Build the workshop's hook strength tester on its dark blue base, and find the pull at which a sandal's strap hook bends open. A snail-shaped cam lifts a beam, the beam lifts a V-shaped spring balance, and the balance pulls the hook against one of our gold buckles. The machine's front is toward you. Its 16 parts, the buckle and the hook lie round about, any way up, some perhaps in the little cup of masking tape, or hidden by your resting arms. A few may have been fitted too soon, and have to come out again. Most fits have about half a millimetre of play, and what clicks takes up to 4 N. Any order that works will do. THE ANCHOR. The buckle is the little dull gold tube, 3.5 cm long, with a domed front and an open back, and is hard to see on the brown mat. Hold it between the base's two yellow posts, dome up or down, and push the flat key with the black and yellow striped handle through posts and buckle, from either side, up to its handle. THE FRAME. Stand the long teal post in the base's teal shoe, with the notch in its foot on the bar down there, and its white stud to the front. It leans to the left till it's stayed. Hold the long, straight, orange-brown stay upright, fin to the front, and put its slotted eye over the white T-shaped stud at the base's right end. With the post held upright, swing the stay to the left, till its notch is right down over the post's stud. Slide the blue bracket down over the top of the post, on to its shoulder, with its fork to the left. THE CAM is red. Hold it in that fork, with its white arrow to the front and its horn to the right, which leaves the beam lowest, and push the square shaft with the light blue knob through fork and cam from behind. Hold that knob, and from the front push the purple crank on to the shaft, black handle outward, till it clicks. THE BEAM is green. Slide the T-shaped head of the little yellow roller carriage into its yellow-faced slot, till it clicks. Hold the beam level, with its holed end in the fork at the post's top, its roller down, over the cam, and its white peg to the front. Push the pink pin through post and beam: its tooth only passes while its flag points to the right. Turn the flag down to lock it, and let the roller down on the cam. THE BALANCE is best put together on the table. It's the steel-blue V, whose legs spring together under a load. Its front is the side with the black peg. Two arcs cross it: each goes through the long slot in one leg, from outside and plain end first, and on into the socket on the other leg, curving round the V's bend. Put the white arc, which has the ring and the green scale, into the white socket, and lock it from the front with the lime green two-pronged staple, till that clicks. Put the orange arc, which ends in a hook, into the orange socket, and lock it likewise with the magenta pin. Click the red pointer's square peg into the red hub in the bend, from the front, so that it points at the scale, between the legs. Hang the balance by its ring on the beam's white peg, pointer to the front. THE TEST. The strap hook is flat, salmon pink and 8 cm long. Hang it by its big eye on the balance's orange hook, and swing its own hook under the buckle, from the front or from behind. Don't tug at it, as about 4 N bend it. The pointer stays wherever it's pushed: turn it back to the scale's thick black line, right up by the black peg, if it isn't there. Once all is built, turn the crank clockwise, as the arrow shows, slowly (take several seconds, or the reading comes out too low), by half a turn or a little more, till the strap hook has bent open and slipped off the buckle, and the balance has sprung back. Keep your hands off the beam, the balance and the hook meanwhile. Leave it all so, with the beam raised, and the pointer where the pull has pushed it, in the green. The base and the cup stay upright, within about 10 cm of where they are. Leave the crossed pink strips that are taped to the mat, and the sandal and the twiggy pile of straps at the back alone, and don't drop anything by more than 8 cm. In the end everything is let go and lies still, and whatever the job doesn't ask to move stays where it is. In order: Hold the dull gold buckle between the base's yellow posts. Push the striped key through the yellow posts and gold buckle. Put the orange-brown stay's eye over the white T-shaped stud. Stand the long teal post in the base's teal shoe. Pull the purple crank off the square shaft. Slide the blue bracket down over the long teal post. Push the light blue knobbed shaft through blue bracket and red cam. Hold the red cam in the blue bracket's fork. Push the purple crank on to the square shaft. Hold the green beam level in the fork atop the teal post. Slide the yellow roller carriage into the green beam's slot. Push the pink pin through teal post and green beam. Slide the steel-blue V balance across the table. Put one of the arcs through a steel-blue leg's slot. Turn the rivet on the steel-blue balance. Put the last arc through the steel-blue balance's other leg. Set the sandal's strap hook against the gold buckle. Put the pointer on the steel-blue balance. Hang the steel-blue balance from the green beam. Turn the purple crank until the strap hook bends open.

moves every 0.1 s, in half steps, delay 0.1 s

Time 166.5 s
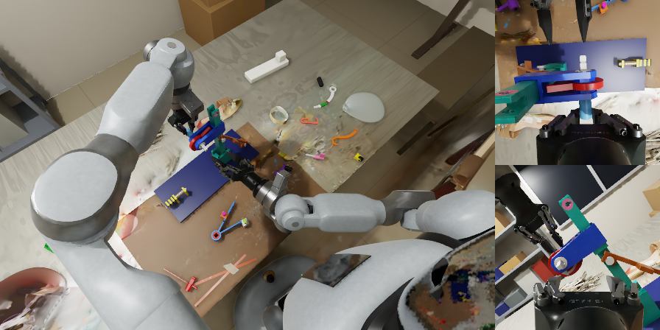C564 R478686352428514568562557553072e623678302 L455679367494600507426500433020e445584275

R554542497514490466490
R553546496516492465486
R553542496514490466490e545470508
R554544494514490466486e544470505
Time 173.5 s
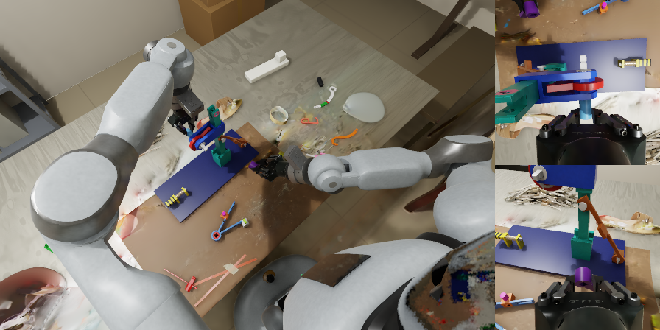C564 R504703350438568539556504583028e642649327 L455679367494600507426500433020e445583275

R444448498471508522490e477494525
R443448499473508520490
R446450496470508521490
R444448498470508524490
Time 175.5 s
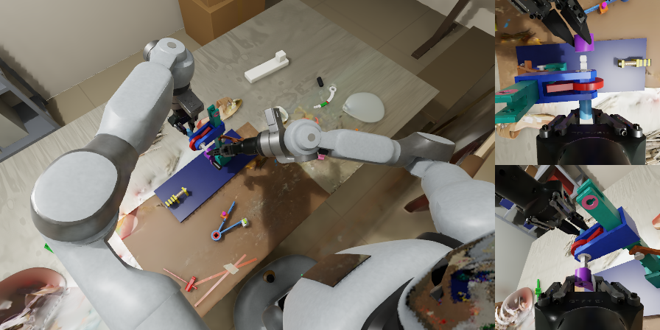C564 R471676348415552513550569553028e624657333 L455679367494600507426500433020e445583275

hold
hold
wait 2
R499500502501502498490
R498498503501504498490
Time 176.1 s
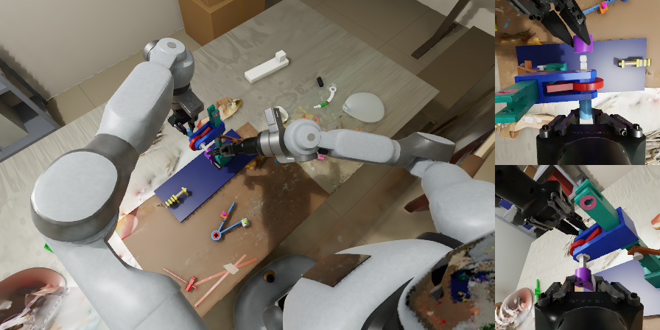C564 R472677349416552514551568552028e624657332 L455679367494600507426500433020e445583275

R495498504
R495496504
R494498506
R494498506
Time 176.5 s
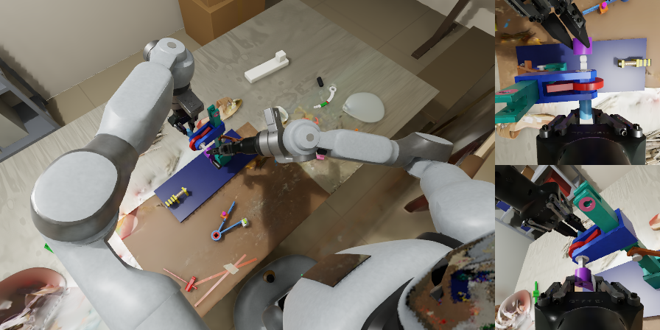C564 R471677349416552515552568551028e623657333 L455679367494600507426500433020e445583275

R494500506
R493500507
R497500505
hold
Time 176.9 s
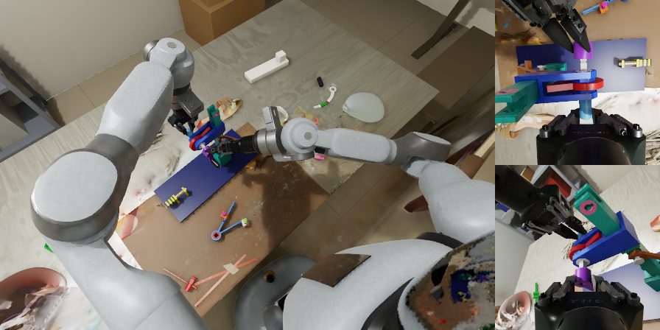C564 R470677350416552515552568552028e622657333 L455679367494600507426500433020e445583275

hold
hold
R495500504
R492500509
R491500511
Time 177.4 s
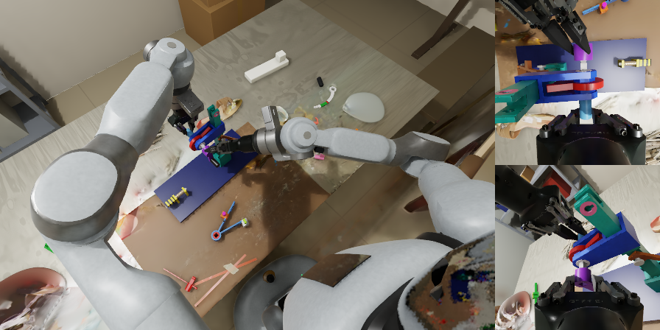C564 R469677351416552515552568552028e621657333 L455679367494600507426500433020e445583275

R492500509
R493500507
R492500509
R492502509
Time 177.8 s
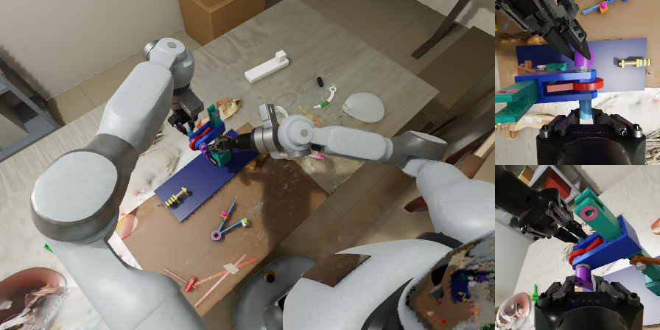C564 R468677352416552515552568552028e620658334 L455679367494600507426500433020e445583275

R492502509
R497500505
hold
hold
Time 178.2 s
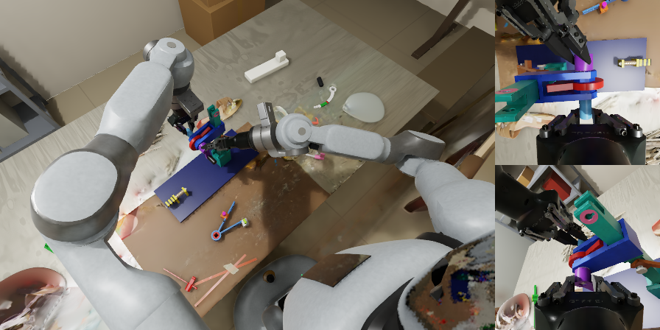C564 R467677353416552515552568552028e619658334 L455679367494600507426500433020e445583275

hold
R499500502502500501514 L500500500500500500514
R499500502502500501512 L500500500500500500512
R500500500500500500510 L500500500500500500510
R500500500
hold
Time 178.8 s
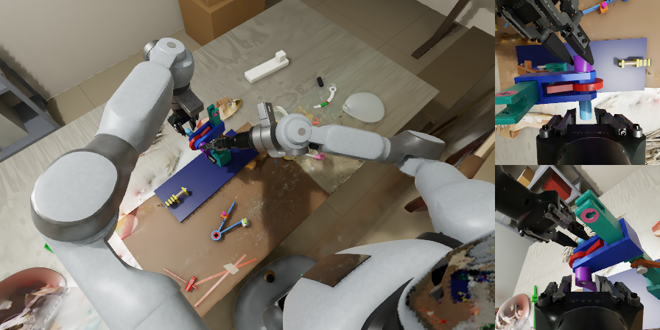C564 R467677354416552515552568552038e619657334 L455679367494600507426501433030e445583275

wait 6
R525486495 L501472498
R549472491 L503444495
R566478493502500497500 L490446486503498499500
R573492494502498494500 L476470475506498499500
